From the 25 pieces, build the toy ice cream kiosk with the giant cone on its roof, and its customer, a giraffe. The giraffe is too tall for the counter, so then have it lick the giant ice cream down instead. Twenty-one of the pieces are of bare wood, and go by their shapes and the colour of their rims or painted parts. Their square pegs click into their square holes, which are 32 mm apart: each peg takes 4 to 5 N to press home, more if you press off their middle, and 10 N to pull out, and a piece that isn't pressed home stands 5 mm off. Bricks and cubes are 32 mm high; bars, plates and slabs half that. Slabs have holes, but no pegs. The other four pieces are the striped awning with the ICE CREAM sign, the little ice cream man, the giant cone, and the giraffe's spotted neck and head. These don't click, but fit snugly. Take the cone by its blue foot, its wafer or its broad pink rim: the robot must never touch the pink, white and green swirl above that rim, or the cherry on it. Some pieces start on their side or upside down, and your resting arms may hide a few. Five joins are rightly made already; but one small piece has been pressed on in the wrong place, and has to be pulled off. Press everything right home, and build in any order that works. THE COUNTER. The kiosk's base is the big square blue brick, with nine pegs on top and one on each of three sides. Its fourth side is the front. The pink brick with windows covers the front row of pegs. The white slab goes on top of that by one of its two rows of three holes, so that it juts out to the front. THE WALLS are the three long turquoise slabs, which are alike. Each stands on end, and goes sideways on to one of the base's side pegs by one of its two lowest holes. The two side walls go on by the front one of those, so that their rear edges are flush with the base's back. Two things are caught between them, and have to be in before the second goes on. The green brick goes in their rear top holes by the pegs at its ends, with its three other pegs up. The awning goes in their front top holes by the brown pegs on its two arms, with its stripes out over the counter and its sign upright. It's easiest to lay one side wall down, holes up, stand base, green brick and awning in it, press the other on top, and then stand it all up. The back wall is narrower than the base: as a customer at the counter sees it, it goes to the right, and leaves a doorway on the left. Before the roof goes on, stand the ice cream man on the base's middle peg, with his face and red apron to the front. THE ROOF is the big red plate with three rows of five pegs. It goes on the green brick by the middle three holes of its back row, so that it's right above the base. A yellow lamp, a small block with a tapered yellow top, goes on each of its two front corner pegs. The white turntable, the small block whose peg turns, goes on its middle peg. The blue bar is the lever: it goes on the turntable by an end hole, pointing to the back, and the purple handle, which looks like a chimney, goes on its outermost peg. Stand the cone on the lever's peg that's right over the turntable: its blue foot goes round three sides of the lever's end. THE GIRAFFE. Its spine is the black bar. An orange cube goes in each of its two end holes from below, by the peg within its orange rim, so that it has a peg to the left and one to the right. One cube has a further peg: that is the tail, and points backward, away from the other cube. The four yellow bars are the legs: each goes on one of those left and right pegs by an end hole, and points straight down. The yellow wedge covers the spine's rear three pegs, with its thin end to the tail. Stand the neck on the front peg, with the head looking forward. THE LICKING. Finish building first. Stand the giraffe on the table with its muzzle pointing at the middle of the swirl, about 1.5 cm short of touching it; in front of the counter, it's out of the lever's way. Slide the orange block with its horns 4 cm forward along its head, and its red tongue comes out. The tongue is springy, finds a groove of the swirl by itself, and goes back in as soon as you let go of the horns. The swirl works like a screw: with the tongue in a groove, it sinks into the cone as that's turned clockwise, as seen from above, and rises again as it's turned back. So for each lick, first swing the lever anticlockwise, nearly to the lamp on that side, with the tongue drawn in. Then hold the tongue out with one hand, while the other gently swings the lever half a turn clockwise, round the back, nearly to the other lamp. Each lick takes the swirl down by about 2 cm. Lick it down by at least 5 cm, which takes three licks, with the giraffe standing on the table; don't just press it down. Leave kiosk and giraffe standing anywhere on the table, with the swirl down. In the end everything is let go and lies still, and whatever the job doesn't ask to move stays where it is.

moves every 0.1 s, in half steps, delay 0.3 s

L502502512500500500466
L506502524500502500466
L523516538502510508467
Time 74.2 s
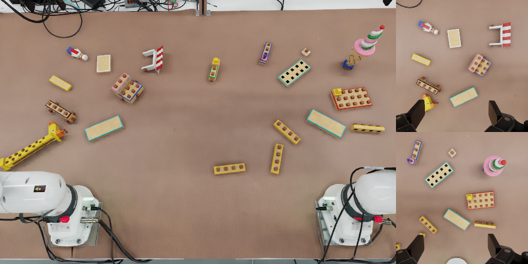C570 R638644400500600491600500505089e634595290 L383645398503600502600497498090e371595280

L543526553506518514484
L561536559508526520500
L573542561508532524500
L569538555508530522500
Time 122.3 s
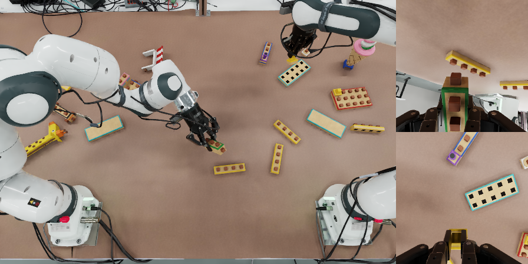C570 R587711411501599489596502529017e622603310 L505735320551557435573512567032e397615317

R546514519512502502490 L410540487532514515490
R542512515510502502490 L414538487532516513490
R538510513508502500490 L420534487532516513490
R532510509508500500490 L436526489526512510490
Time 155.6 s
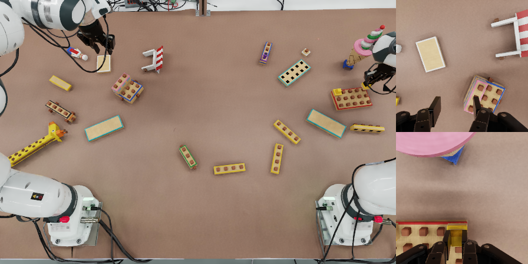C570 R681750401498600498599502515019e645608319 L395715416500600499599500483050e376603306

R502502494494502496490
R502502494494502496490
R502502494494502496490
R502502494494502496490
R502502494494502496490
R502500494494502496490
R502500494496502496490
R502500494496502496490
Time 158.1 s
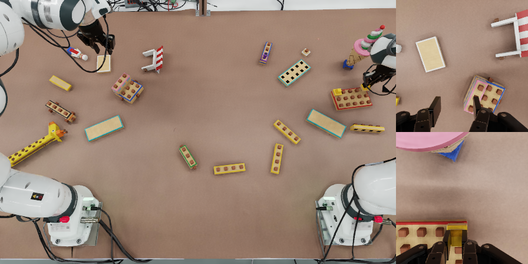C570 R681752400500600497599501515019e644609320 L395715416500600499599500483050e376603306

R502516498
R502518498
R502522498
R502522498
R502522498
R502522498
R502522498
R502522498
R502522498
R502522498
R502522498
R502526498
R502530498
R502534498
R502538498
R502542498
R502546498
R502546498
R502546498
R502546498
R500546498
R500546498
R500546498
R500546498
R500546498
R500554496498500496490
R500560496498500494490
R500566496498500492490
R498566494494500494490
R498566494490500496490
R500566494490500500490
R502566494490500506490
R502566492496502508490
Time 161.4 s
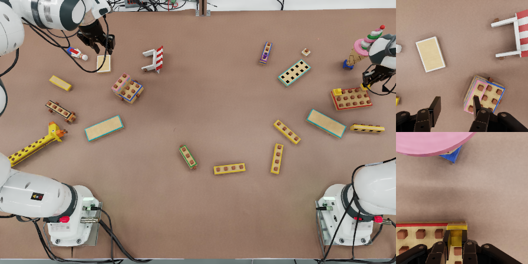C570 R681752401502600496599499515019e644609320 L395715416500600499599500483050e376603306

R502566492500502510490
R502564490506500508490
R502564490510498504490
R500564490508498498490
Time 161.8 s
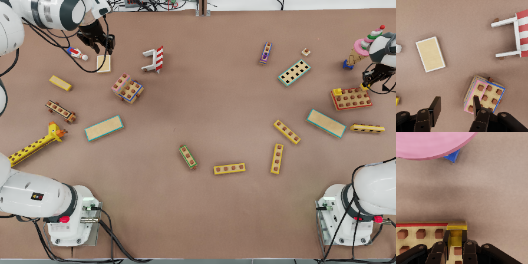C570 R681752401500600495599501514019e644609321 L395715416500600499599500483050e376603306

R498566488508498492490
R498566490502498490490
R498566490496498488490
R498566490492500494490
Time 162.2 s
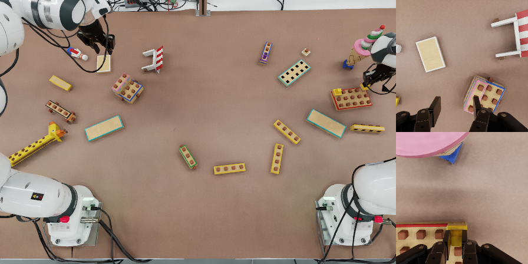C570 R681752401499600498599501514019e645609320 L395715416500600499599500483050e376603306

R500566490490500498490
R500566490492500502490
R502566488494500504490
R502566488
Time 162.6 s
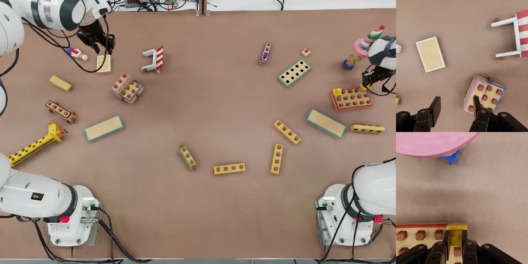C570 R681752401502600498599498515019e644609320 L395715416500600499599500483050e376603306

R502566488
R502566488
R502566488
R502566488
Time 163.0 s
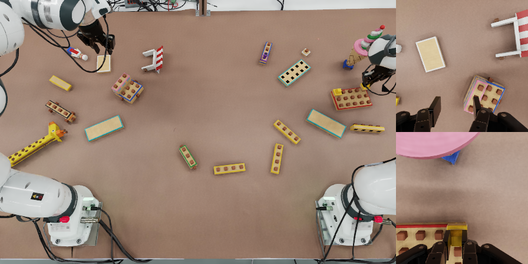C570 R681752401502600498599498515019e644609320 L395715416500600499599500483050e376603306

R502566488
R502566488
R502566488
R500532494498500502490
R500498500500500500490
R500496500
R500492500
R500488500
R500484498
R498480492496500502490
R498476484494500502490
R498478484494500502490
R498480488
R498482490
R498482490
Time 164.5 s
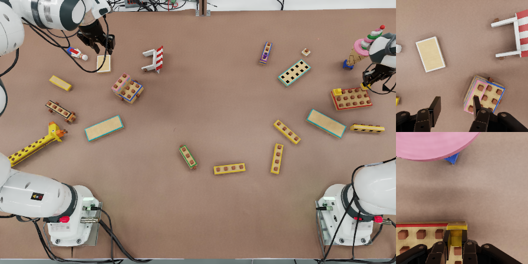C570 R681751401501600495599500515019e644609320 L395715416500600499599500483050e376603306

R498482490
R496482492
R496482492
R496484492
R496484492
R496484492
R496484492
R496484492
R496484492
R496488492
R498492492
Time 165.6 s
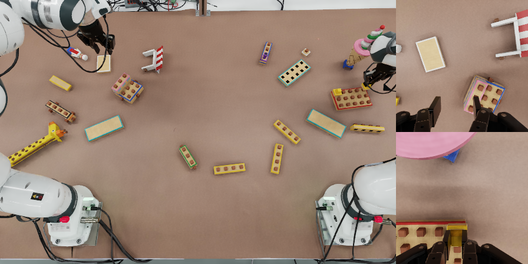C570 R681750401501600495599500515019e644608320 L395715416500600499599500483050e376603306

R498498492
R498502492
R498502492
R498502492
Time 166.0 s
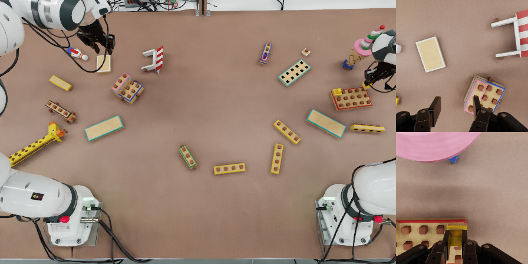C570 R681748401501600495599500515019e644608319 L395715416500600499599500483050e376603306

R498502492
R498502492
R498502492
R498500494
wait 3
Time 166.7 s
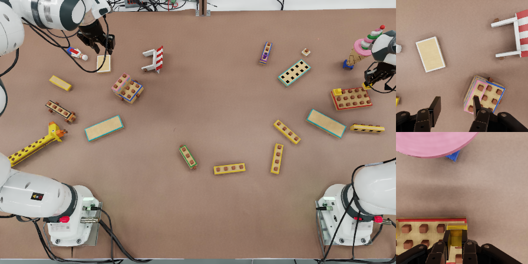C570 R681749400501600494599500515019e644608319 L395715416500600499599500483050e376603306

hold
hold
hold
hold
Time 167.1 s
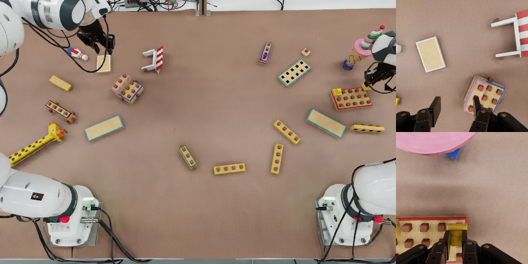C570 R681748399501600494599500515019e644607318 L395715416500600499599500483050e376603306

R502502504
R502504502
R502504502
R502506500
R502506502
R502506502
R502506502
R502506502
R502506504
R502508504
R502508504
R502510504
R502510504
R502510504
R502510504
R502510504
R502510504
R502510506
R502510506
